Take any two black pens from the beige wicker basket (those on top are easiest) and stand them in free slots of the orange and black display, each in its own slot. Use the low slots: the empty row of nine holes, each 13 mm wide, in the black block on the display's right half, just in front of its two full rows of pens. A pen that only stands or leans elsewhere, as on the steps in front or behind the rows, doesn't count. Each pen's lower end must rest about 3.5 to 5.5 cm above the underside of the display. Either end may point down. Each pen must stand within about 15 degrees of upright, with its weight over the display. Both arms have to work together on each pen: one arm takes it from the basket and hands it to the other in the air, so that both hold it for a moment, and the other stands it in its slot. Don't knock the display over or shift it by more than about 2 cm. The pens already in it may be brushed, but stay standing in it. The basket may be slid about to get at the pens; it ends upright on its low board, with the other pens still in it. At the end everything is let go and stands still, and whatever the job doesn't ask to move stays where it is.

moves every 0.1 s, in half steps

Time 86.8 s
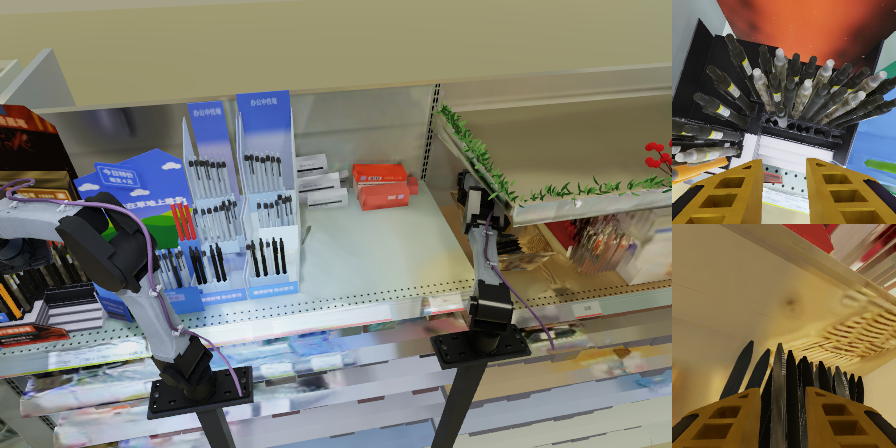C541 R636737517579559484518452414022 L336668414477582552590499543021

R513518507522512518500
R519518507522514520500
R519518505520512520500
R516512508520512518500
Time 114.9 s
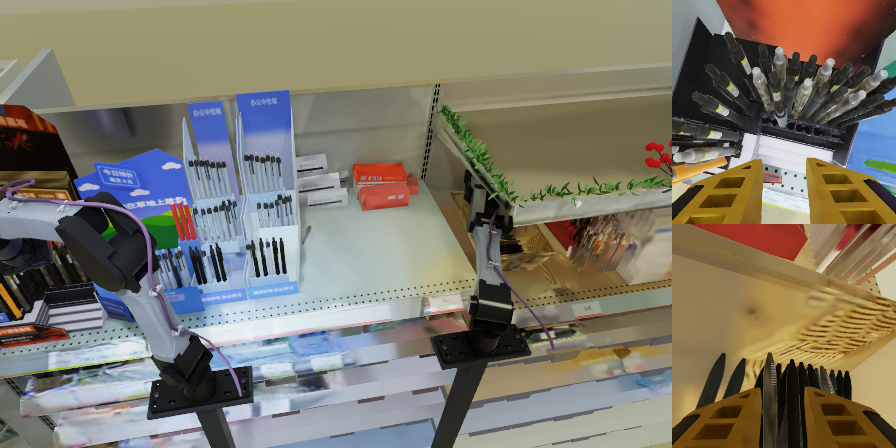C541 R639734513577560478508457410021 L336668414477582552590498543021

R490504489489498493500
R490502489491498494500
R491496496494498492500
R491498494494498492500
R491496494494498492500
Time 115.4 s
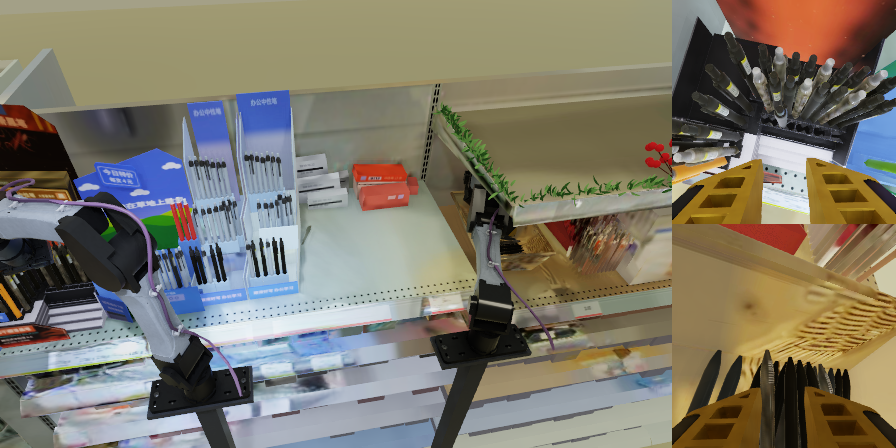C541 R639735512576560477508455411021 L336668414477582552590498543021

R491496494494498492500
R492494498496498493500
R492490500496498493500
R492490500496498493500
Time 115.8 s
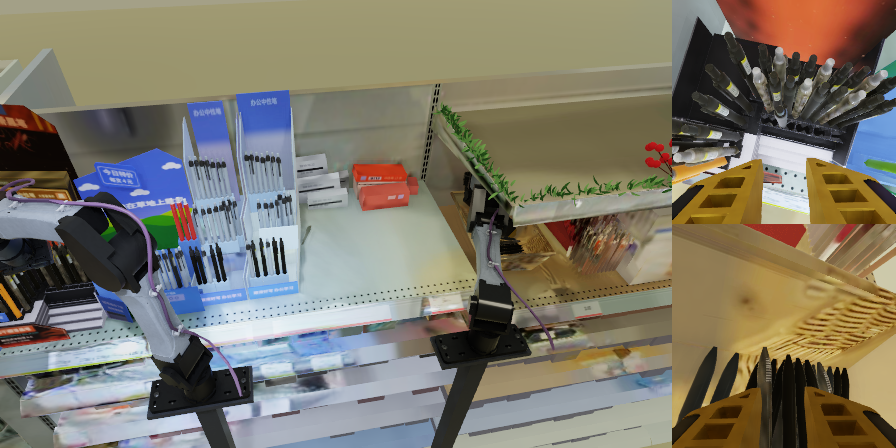C541 R639736511576560476508454411021 L336668414477582552590498543021

R492490500498498493500
R491494496494498492500
R491498494494498492500
R493494496494498492500
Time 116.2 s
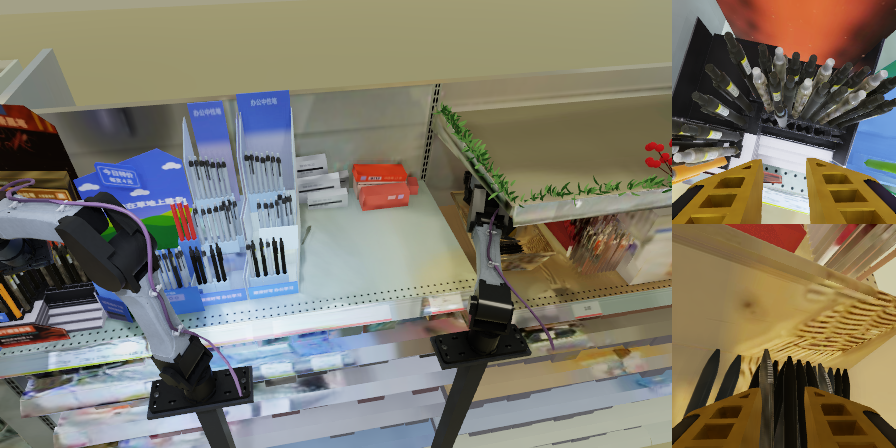C541 R639735512576560477508455411021 L336668414477582552590498543021

R491496496494498492500
R492494498496498493500
R493494496494498492500
R492494498494498492500
R492494498494498492500
R491498496494498492500
R489508487489498493500
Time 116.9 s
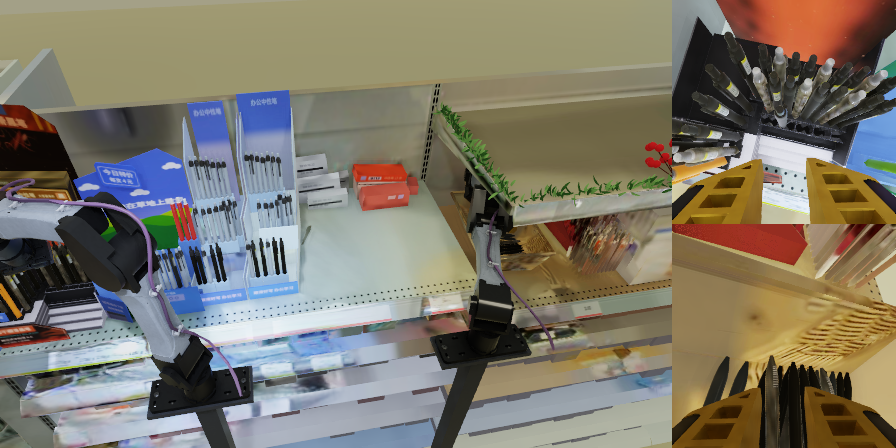C541 R640733514577560479508458409021 L336668414477582552590498543021

R490514483487498495500
R488514482487498495500
R490512483487498495500
R491508487489498493500
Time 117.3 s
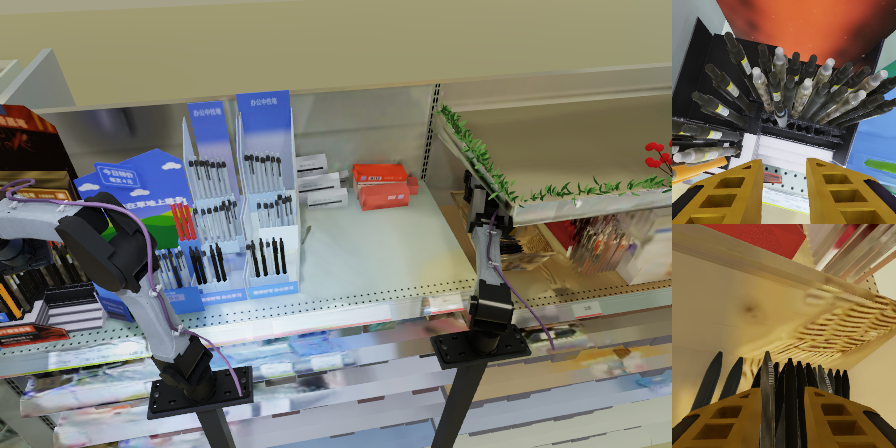C541 R639735512577560477508456411021 L336668414477582552590498543021

R491502494491498494500
R491502494493498494500
R491502494493498494500
R490506489491498494500
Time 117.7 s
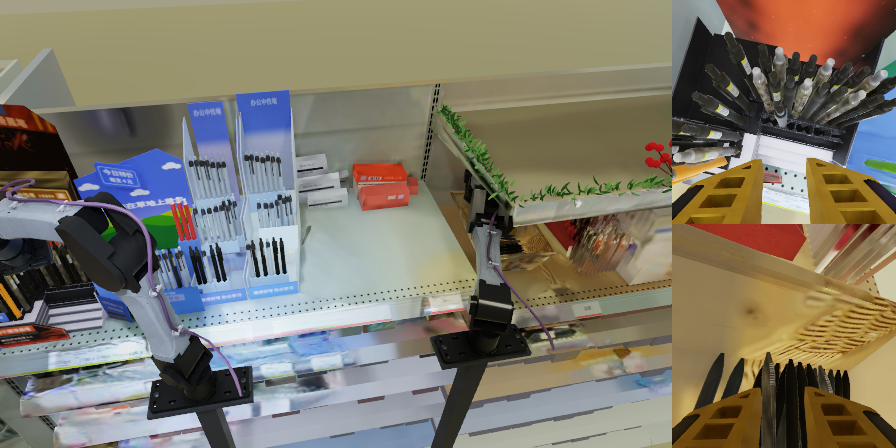C541 R639734512577560478508457410021 L336668414477582552590498543022

R490504489491498494500
R490504491491498494500
R492496498496498493500
R492494500496498493500
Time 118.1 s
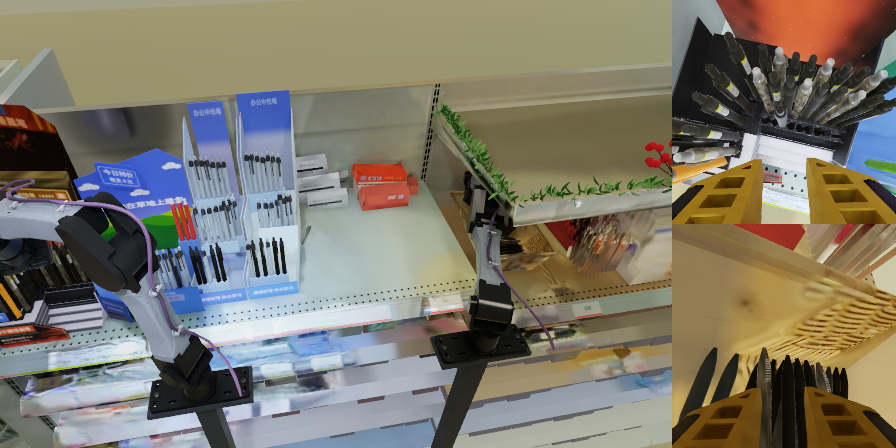C541 R639735511576560476508455411021 L336668414477582552590498543022

R492494500496498493500
R492494500496498493500
R491502494493498494500
R491508487489498493500
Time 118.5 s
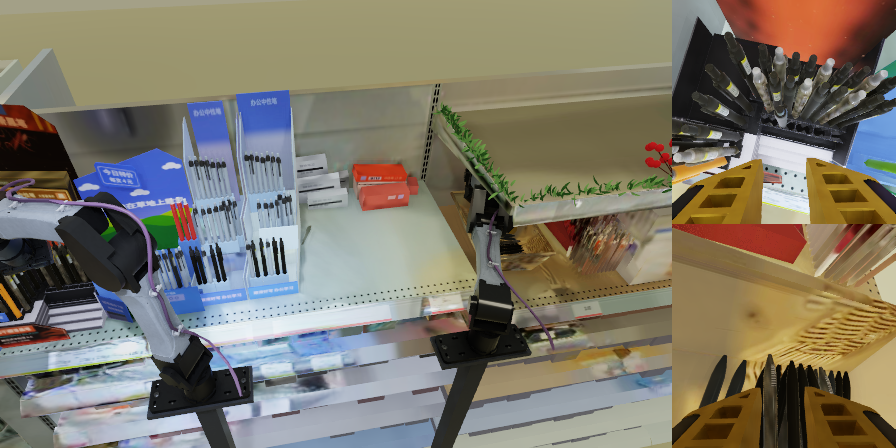C541 R639733513577560478508458410021 L336668414477582552590498543022

R489510487489498493500
R489510487489498493500
R489518503494494499500
R488522522502490500500
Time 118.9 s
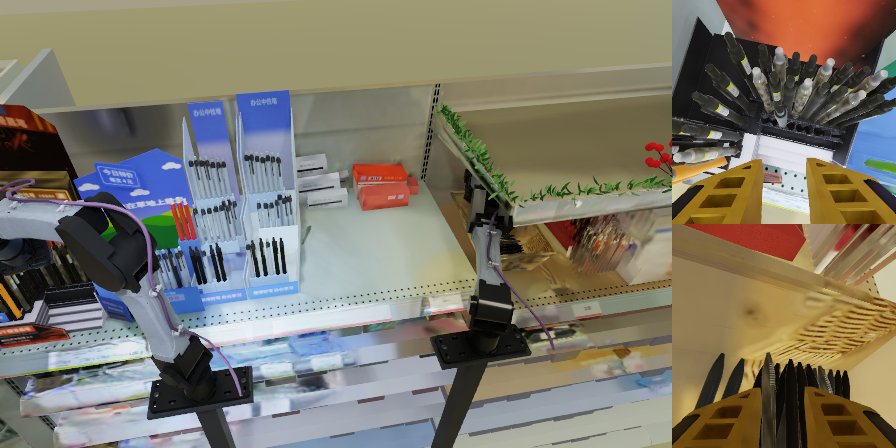C541 R639734513577560478508457410021 L336668414477582552590498543022

R491530520504494507500
R491538512506498516500
R492542500505502522500
R495544495504504524500
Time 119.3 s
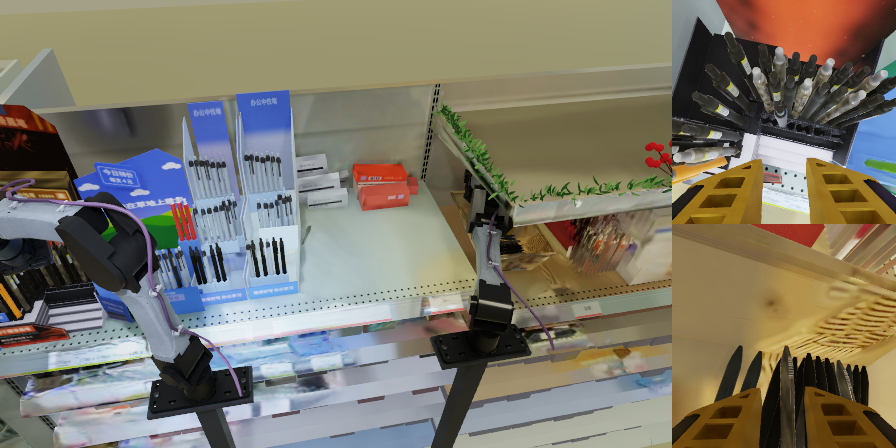C541 R638738515573566481511461409021 L336668414477582552590498543022

R501540490501504521500
R508526492503506519500
R509516496504504517500
R507516498504504517500
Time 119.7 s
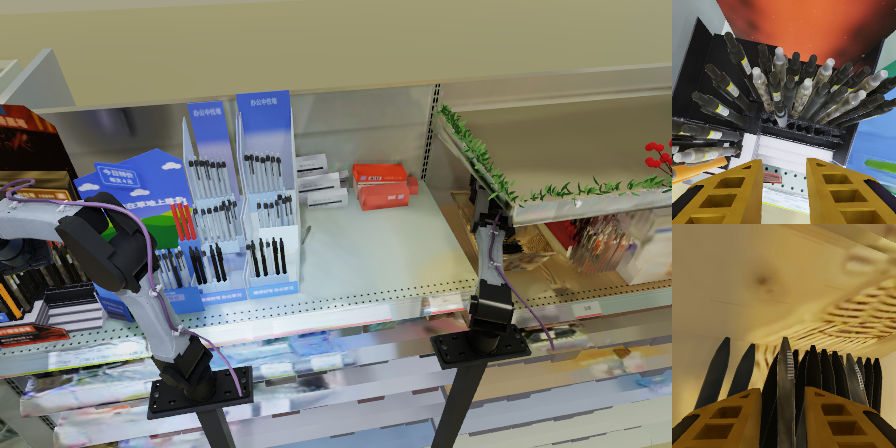C541 R639742512565573479511463408021 L336668414477582552590498543022

R504514499504504516500
R502514499504504516500
R503514497502502515500
R501516496501502513500
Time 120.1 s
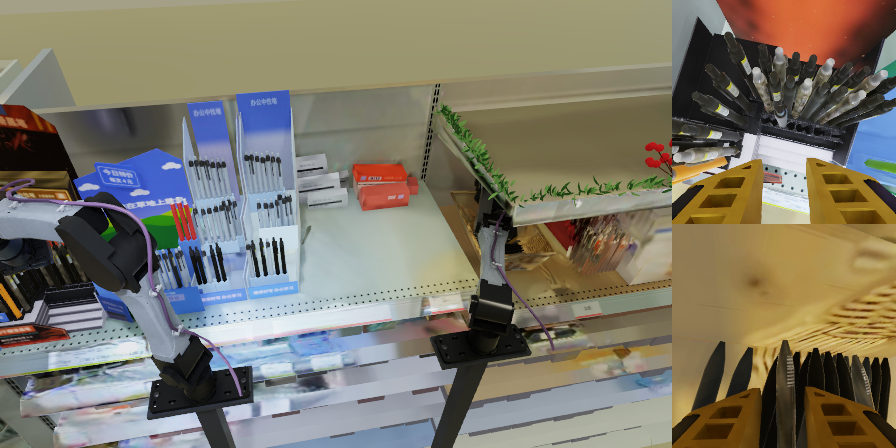C541 R640743512559578479511466407021 L336668414477582552590498543022

R500512498499500510500
R498508500500500506500
R496508499
R495512495
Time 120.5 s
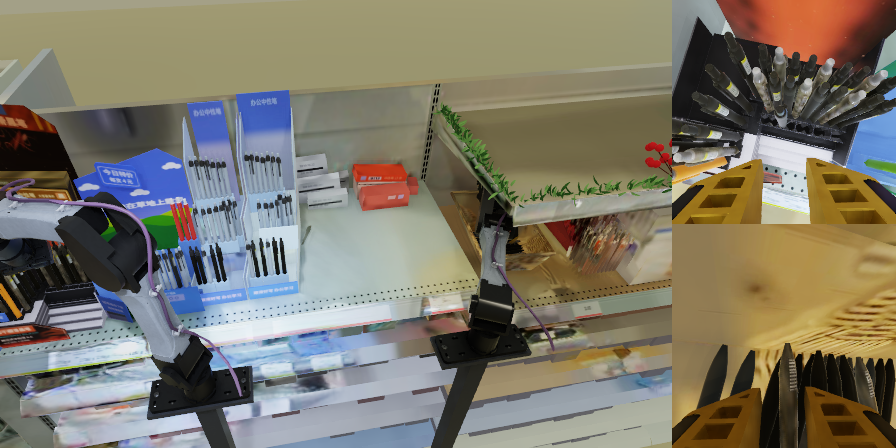C541 R641743512557579480511468406021 L336668414477582552590498543022

R496512493
R498510493
R497508495
hold
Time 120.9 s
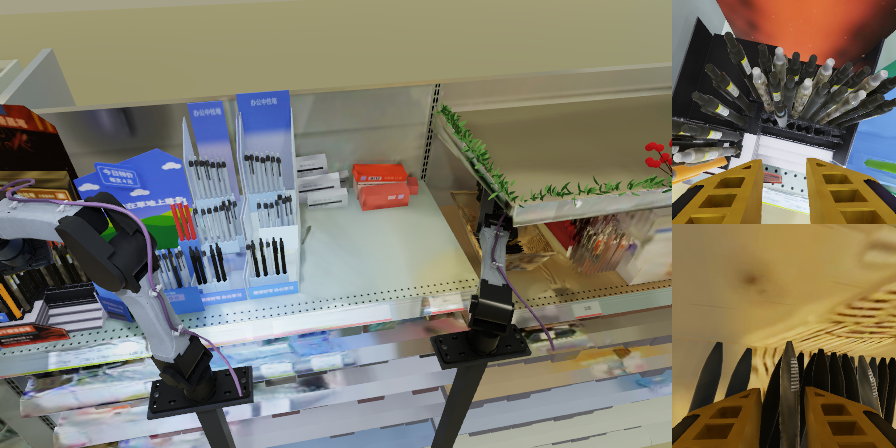C541 R641744512557579479512467406021 L336668414477582552590498543022

hold
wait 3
R498502500498498501495
R498502500498498501495
R498502500498498501494
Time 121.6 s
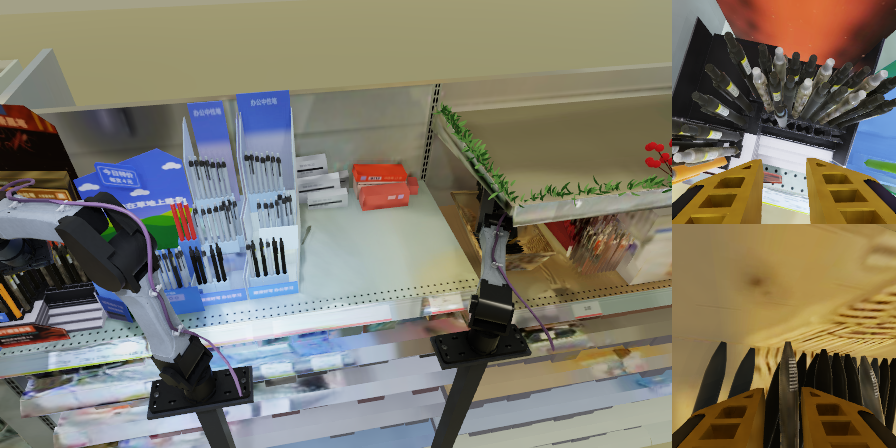C541 R640744512557580480512468406016 L336668414477582552590498543022

R499504496
R500506494
R500506494
R500506494
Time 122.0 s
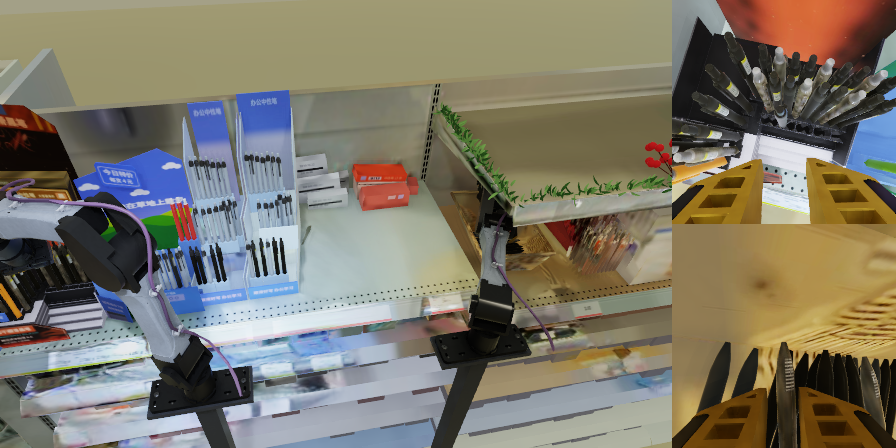C541 R640744513557580481513468406014 L336668414477582552590498543022

R498508491
R499510489494500500495
R497512487494500500495
R497512489494500500495
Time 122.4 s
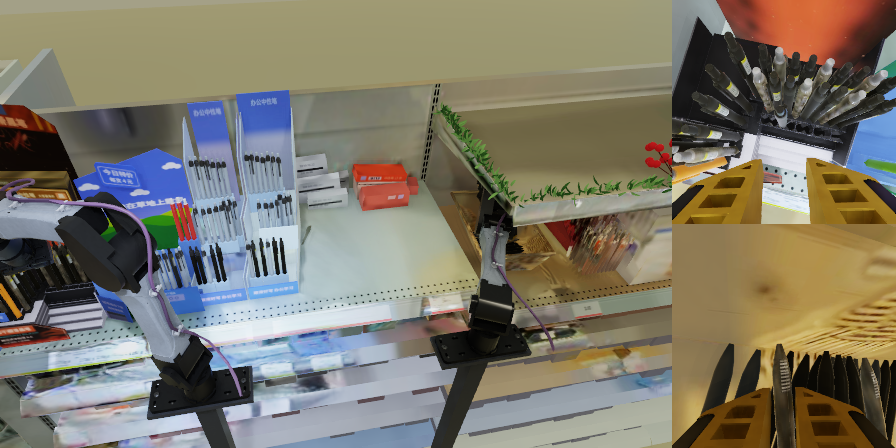C541 R641743513557580481513469406010 L336668414477582552590498543022

R497512487494500500495
R497512487494500500495
R499512487494500500495
R498508493497502495506
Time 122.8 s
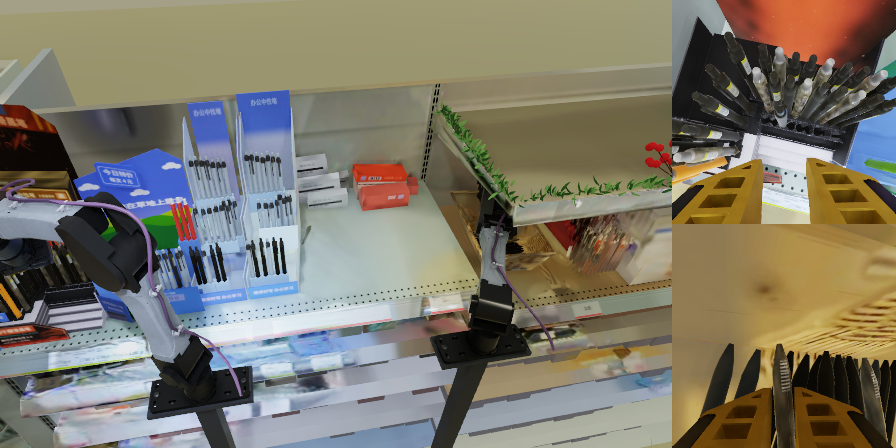C541 R641743513557580481513468406009 L336668414477582552590498543022

R497504497499504489500
R496500507503502486500
R497498518507500481500
R496498530513500481500
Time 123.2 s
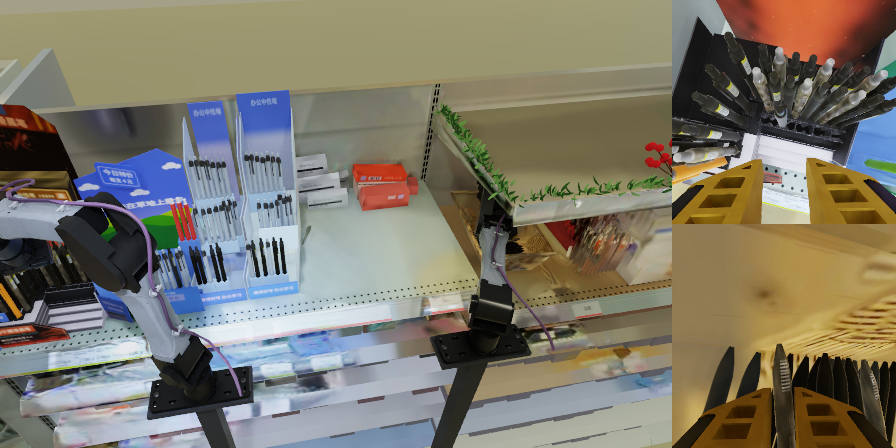C541 R641743513558579481512469406009 L336668414477582552590498543022

R493500542520500480500
R491502549525500484500
R491506551526500488500
R493506544525502492500
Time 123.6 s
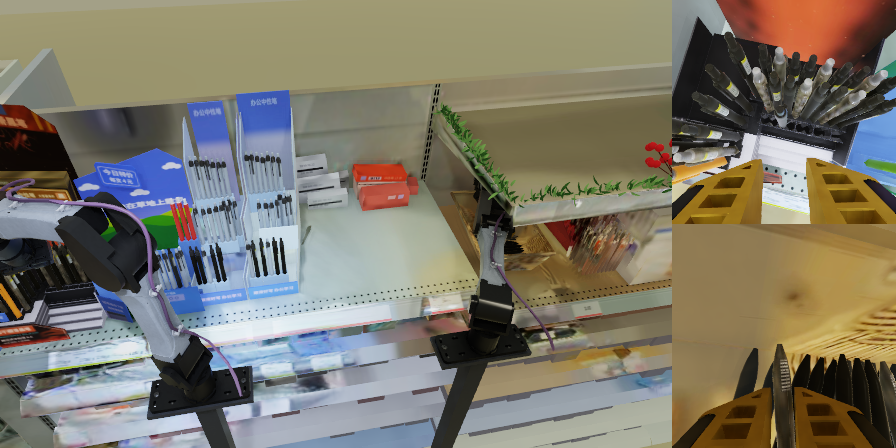C541 R641743517562578486512474404009 L336668414477582552590498543022

R492504539524504496500
R492506533519504497514
R491506529517502498511
R491506527515502498506
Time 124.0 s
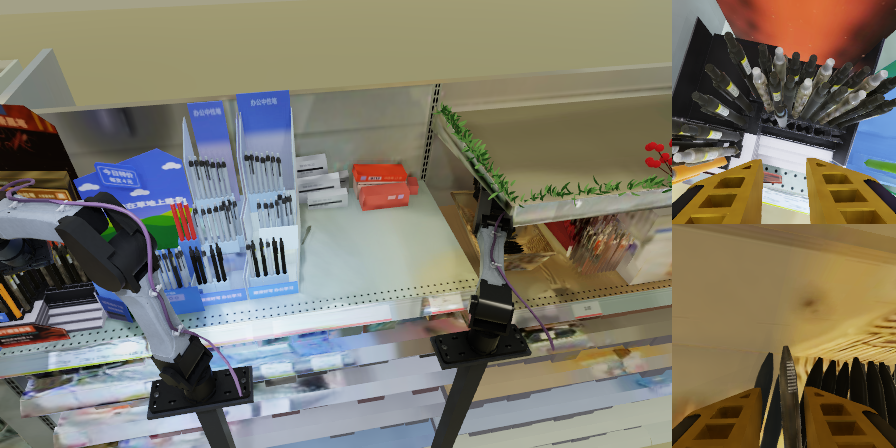C541 R641743519562578489511478403021 L336668414477582552590498543022

R490506522513502497500
R491506518511502499500
R491506518511502499500
R491496520509500490500
R491486520505498479500
R487472519500496467500
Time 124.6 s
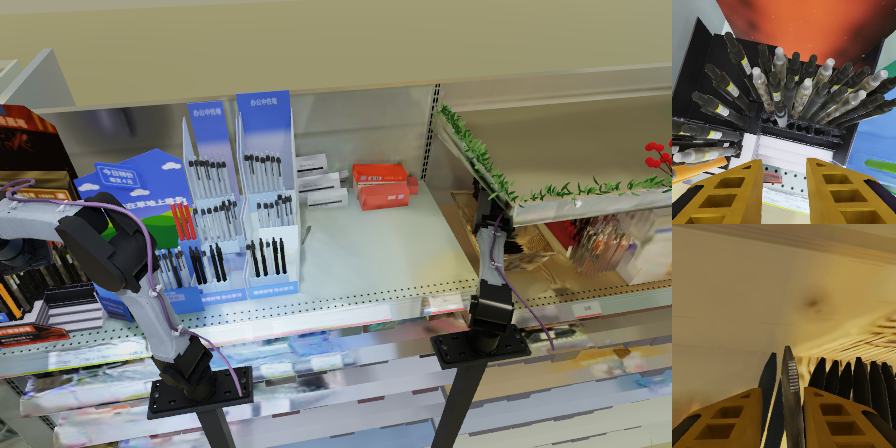C541 R641742520564576490512478403020 L336668414477582552590498543022

R483460516494492457500
R488462499487494462500
R493470478481498468500
R502476459475502475500
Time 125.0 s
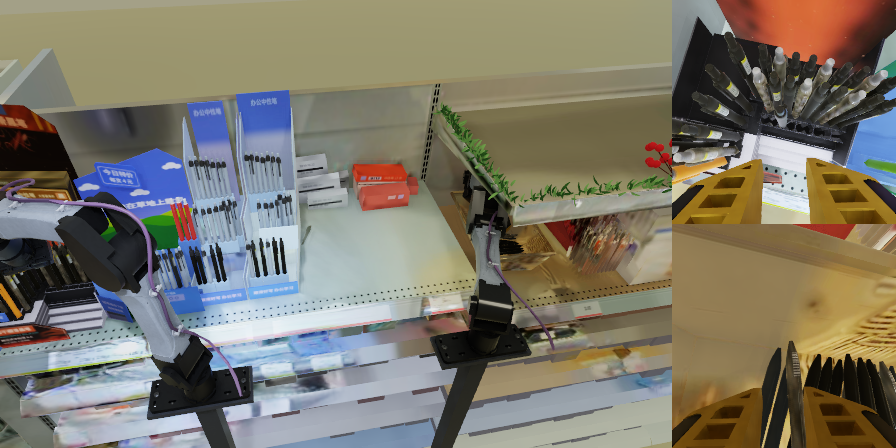C541 R638738521573567489512472405020 L336668414477582552590498543022

R504478452474504479500
R502482459478504482500
R502486461481504487500
R500486467486506490500
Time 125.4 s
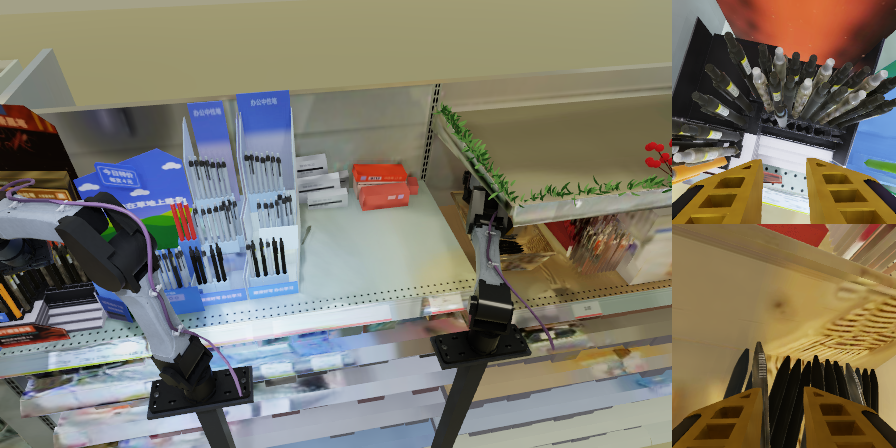C541 R639737516575563482510462408020 L336668414477582552590498543022

R501490471489506493500
R503492472489506493500
R505492474491506496500
R505494474493506496500
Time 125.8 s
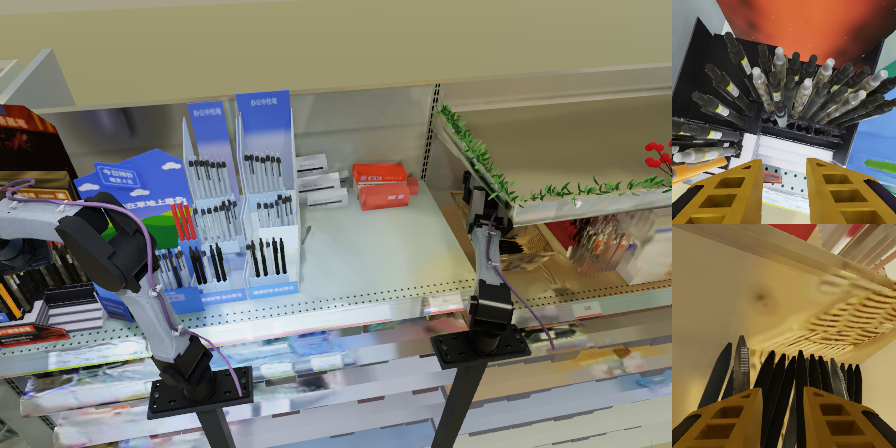C541 R638737513575563478509458410020 L336668414477582552590498543022

R504496478493506496500
R503498480495506495500
R504494485497506495500
R503498486497504495500
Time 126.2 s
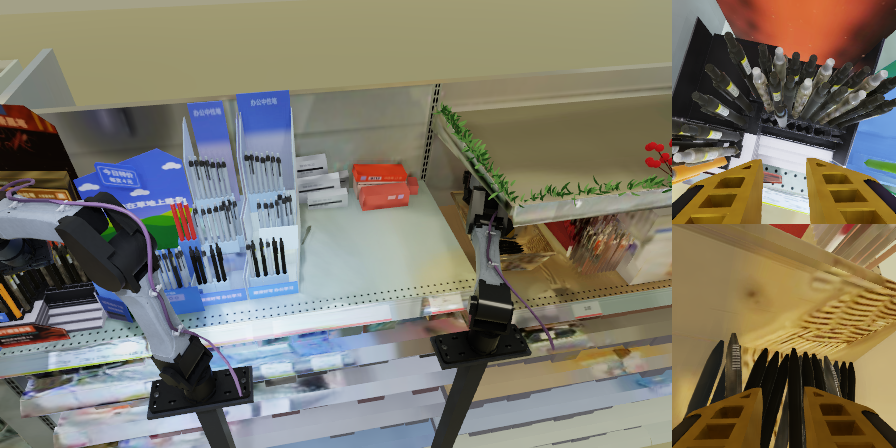C541 R638736512574563477509456410020 L336668414477582552590498543022

R505498489497504495500
R504498491499504496500
R504498491499504496500
R505502489497504495500
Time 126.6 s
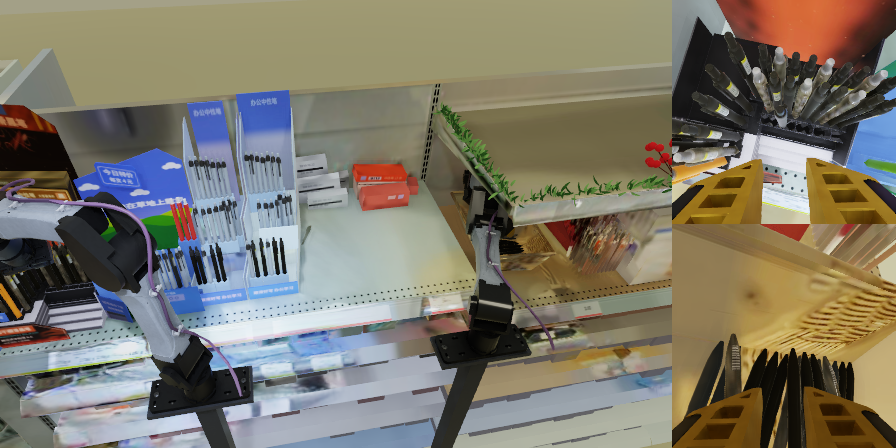C541 R638736512574563477508457410020 L336668414477582552590498543022

R505502489497504495500
R505502489497504495500
R503502488497504495500
R503502486497504495500
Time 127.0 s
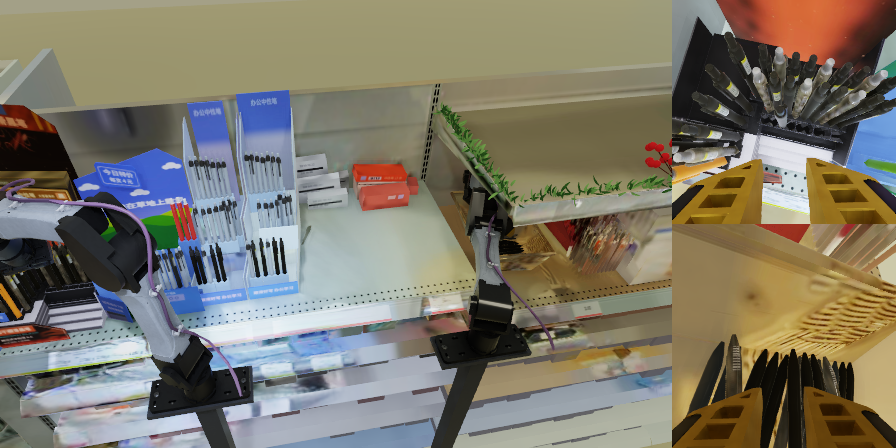C541 R638736512574563477508457410020 L336668414477582552590498543022

R503502488497504495500
R505504489497504495500
R505504489497504495500
R505504489497504495500
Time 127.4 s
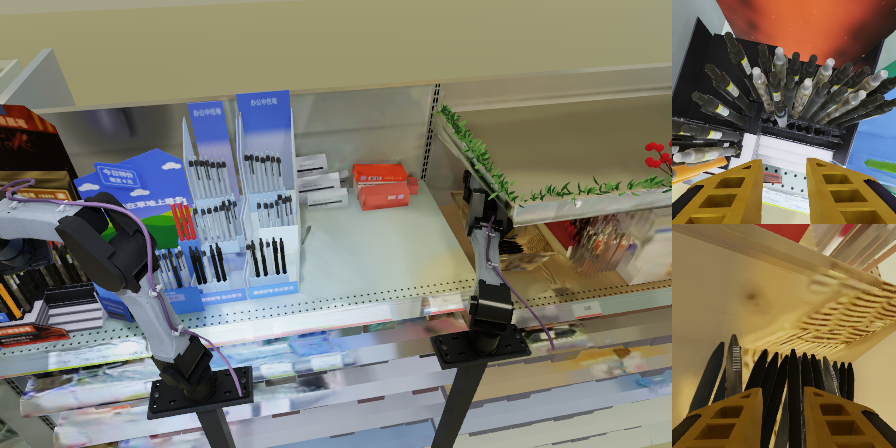C541 R638736512574563477508457410020 L336668414477582552590498543022

R503502488497502495500
R503502488497502495500
R503502488497504495500
R505502489497504495500
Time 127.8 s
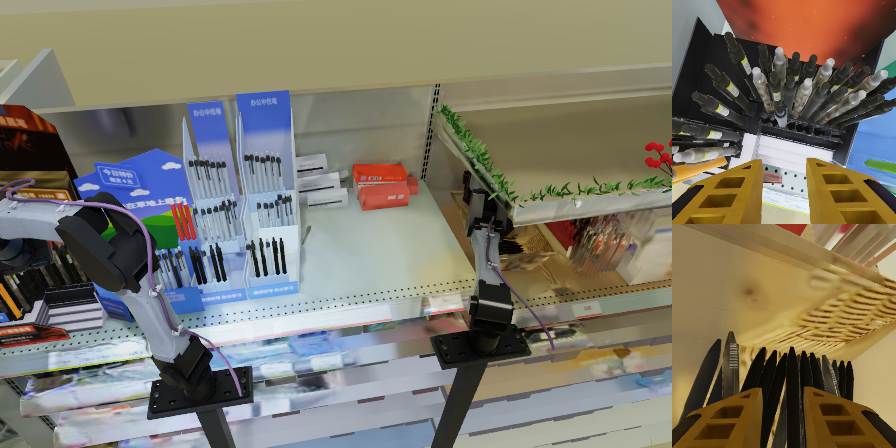C541 R638737511574562476508456411020 L336668414477582552590498543022

R504498493500504494500
R504496493500502494500
R504498493500502494500
R504498491500502494500
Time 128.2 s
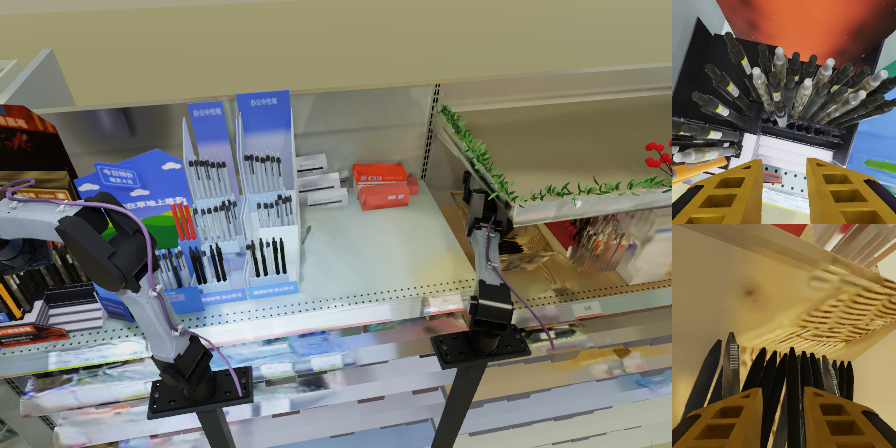C541 R638737511574562475508455411020 L336668414477582552590498543022

R504498491500502494500
R508486502506502493500
R508476517514504495500
R508476517512504495500
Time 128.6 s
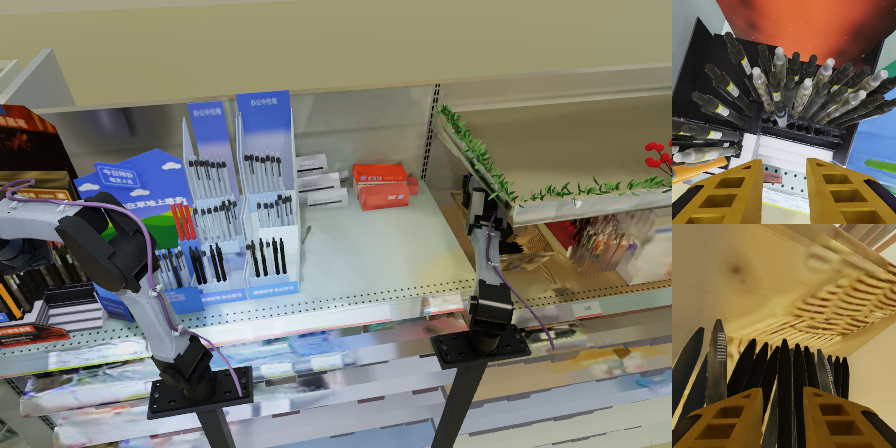C541 R638738510575561474508453412020 L336668414477582552590498543022

R507476514512504495500
R504490499503502497500
R502510484494502499500
R501512482494502499500
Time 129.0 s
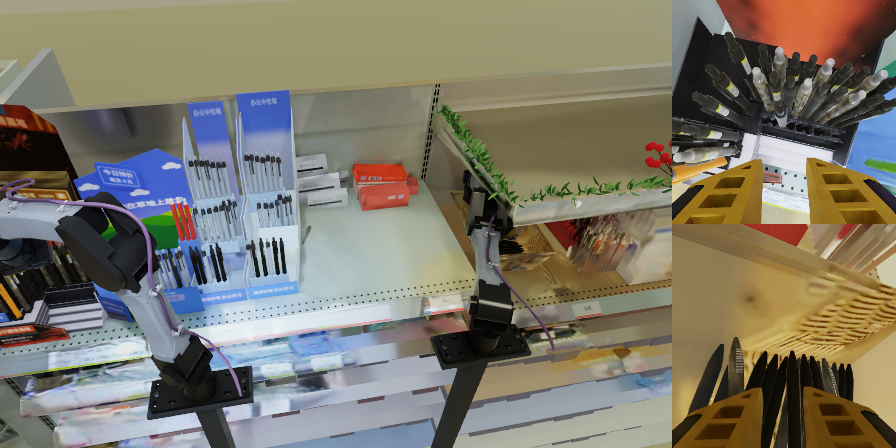C541 R638737511575562476508455411020 L336668414477582552590498543022

R501506488
R505488503505502495500
R506476516514504495500
R506476516514504495500
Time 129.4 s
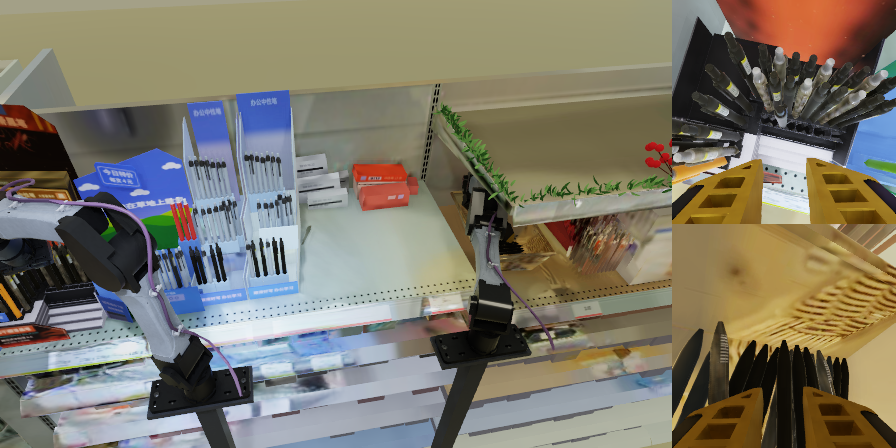C541 R638739509575561473508452413019 L336668414477582552590498543022

R507476514511504497500
R504484507509504496500
R502490500
R502500492
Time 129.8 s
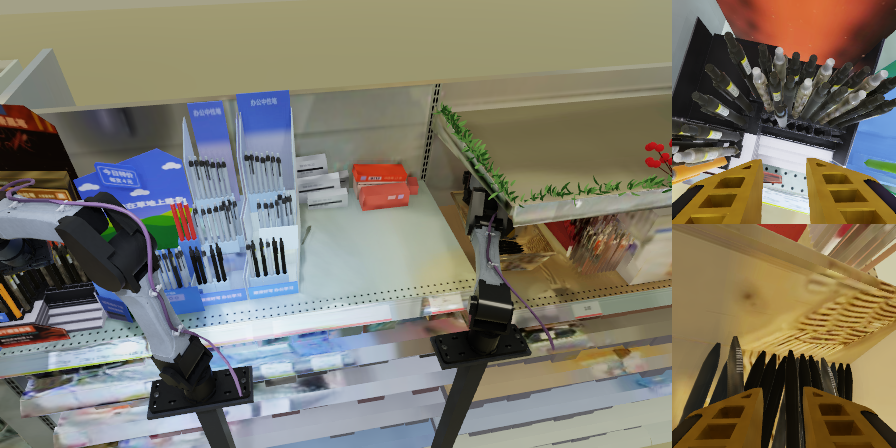C541 R638736511575561476508456411019 L336668414477582552590498543022

R502500492
R497506489501506504500
R493512486502508509500
R496518483505512514500
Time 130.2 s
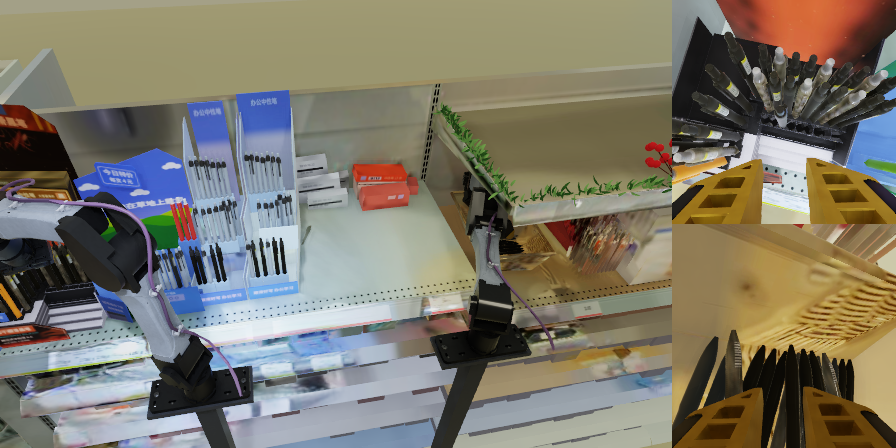C541 R638738510573563475508455411019 L336668414477582552590498543022

R501520482506514518500
R506514483508514518500
R510510486508514518500
R505510489506512516500
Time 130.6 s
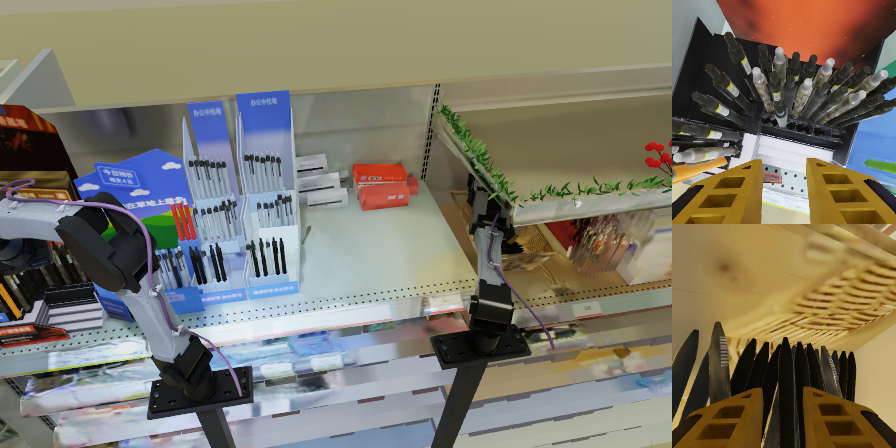C541 R638740508568568472507456411019 L336668414477582552590498543022

R504512491508510517500
R501516488506510518500
R498516491504508516500
R497518495506508516500
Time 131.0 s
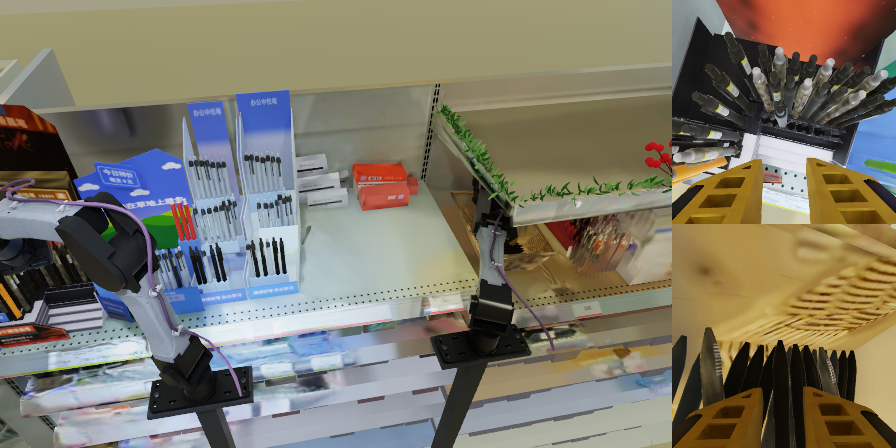C541 R639741507562573471506458409019 L336668414477582552590498543022

R498522491506508518500
R499524489504508517500
R499526487503508519500
R499524487502508515500
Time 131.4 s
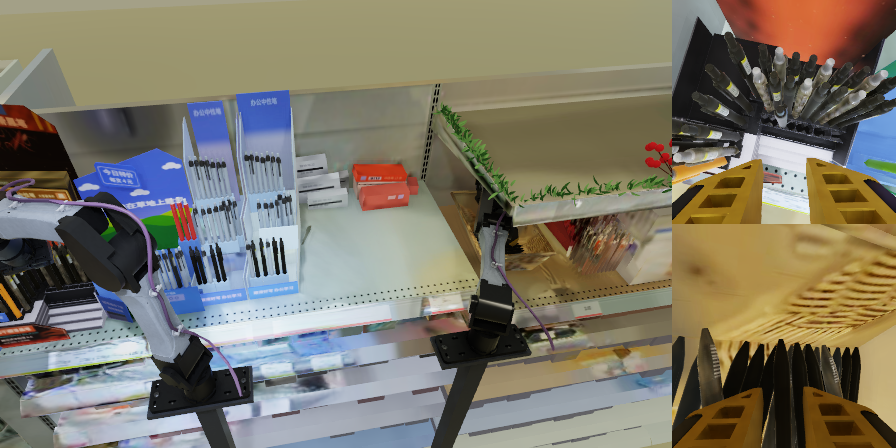C541 R640742507558576471506461408019 L336668414477582552590498543022

R499522489503506513500
R499522489501506511500
R499522489499504510500
R498522491500504508500
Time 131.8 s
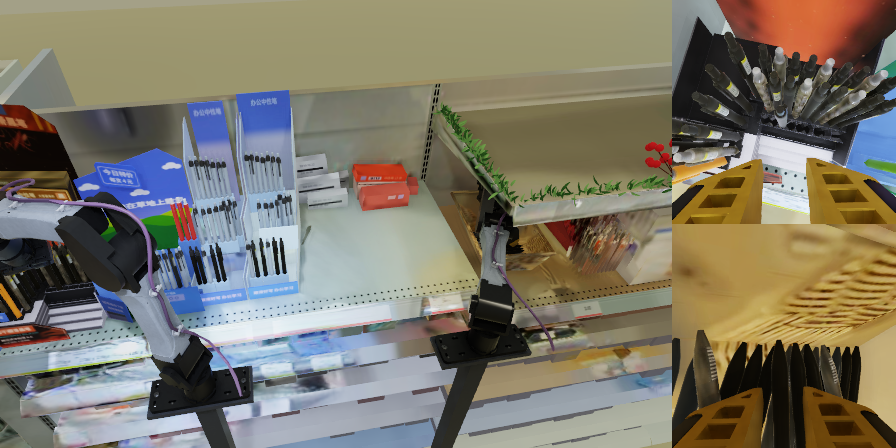C541 R640742506556577471506461408019 L336668414477582552590498543022

R498520491500504508500
R498520493500504508500
R498520491500502506500
R498520491
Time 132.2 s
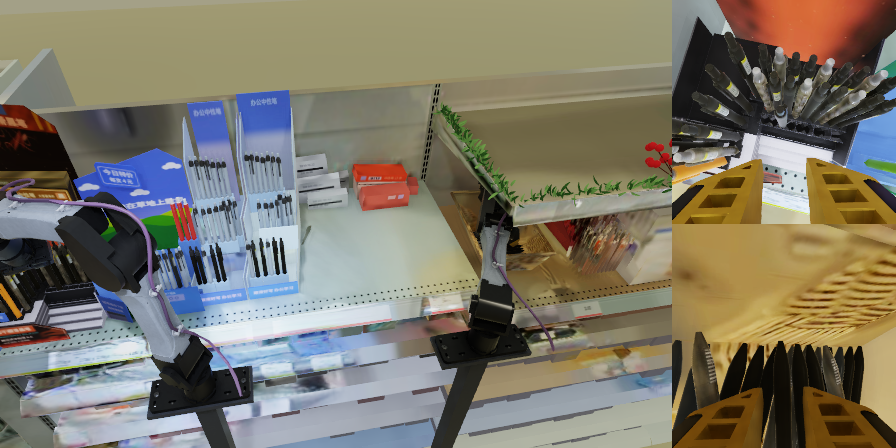C541 R640742506555578471506462408019 L336668414477582552590498543022

R497520489
R497520497
R496520499
R496518501
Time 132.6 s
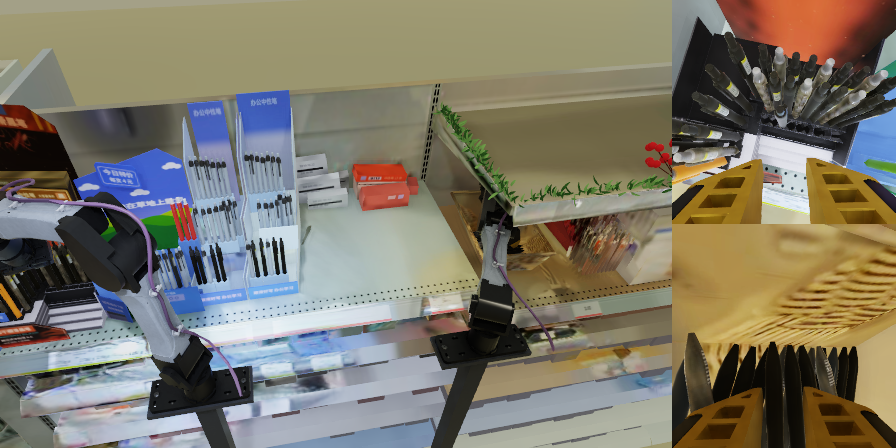C541 R640742505555578470506461408019 L336668414477582552590498543022

R496518501
R496518501
R496518501
R494518500
R496518501
R496518501
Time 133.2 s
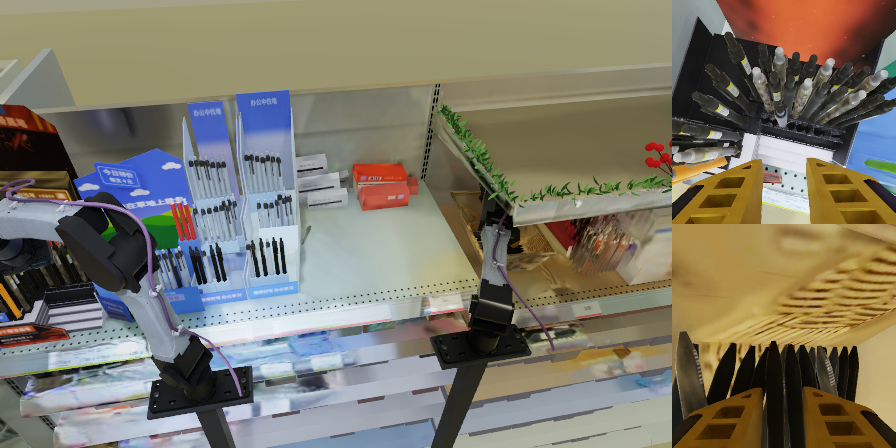C541 R640742505554579470506461408019 L336668414477582552590498543022

R496518501501502502495
R496516499500500502495
R498514500500500500495
R497512497
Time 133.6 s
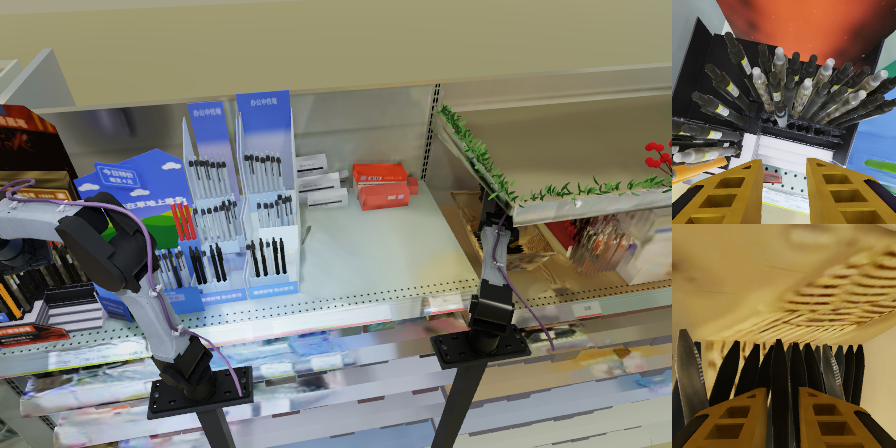C541 R640743506554579471506462408014 L336668414477582552590498543022

R497512497
R499512498
R499512498
R497512497
R497512497
R497512497
R499512498
R497512497
R497512497
R497512497
R497510497
R499510498
R499512498
R499512498
R497510497
R499512498
R499510498
R499510498
R497510497
R499510498
R497512497
R499510498
R499510498
R499510498
R499510498
R497510497
R497510497
R497512497
R499510498
R499510498
R499510498
R495514497500500502500
R493518496499502504500
R489522495499502506500
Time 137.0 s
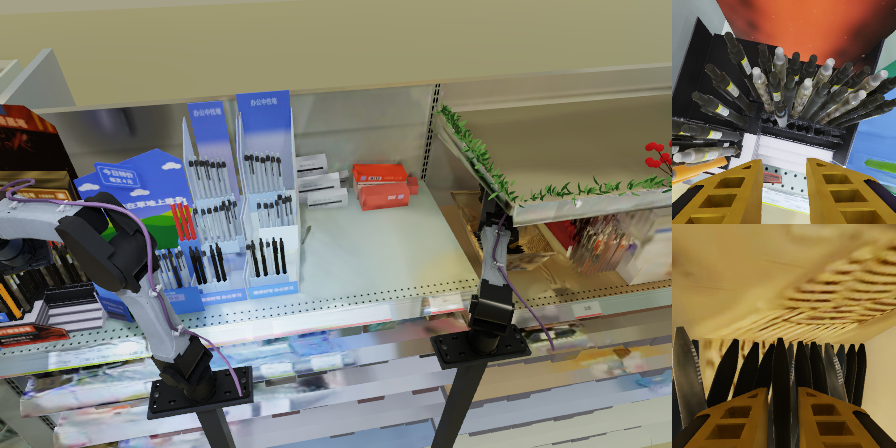C541 R640744506553580471506462408013 L336668414477582552590498543022

R488522497500502508500
R489520495498500508500
R489518493498500508500
R489518493498500508500
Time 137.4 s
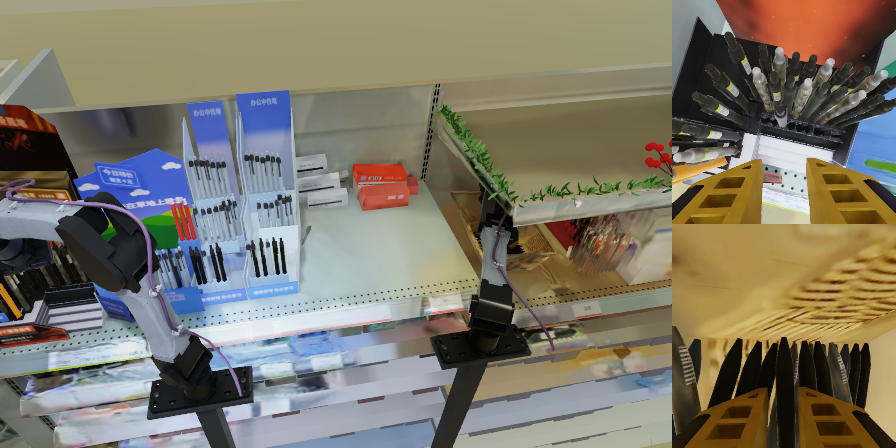C541 R640744506553580471506462408013 L336668414477582552590498543022

R489520493498502508500
R489518493499502506500
R489518493499502506500
R489518493499502506500
R489518493499500506500
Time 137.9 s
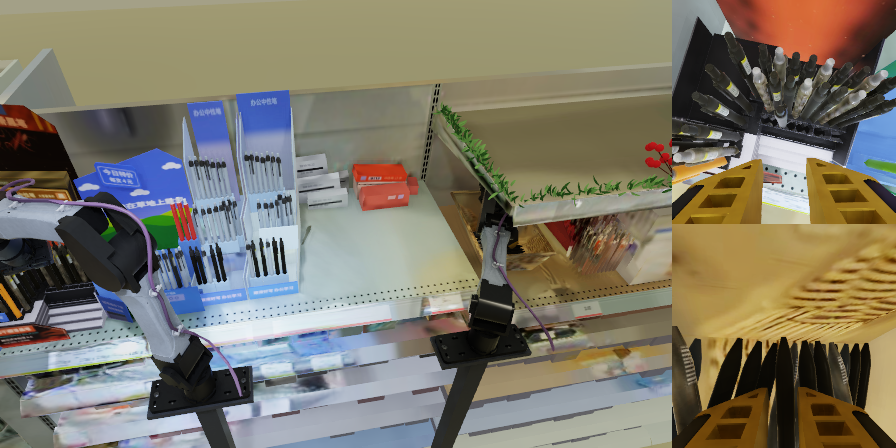C541 R640744506553580471506462408013 L336668414477582552590498543022

R489518493499500506500
R489518493499502506500
R492518500500502506500
R492516500500502506500
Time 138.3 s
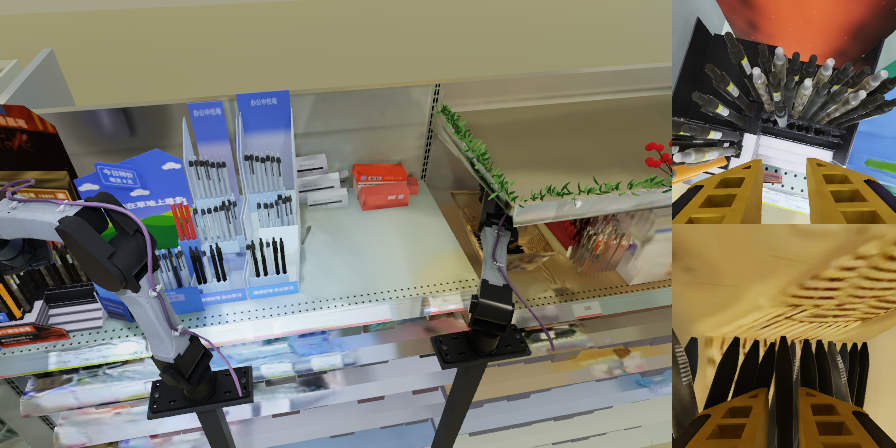C541 R640744506552580471506463407013 L336668414477582552590498543022

R491518496
R489518487494500507500
R489518485494500507500
R489518485494500507500
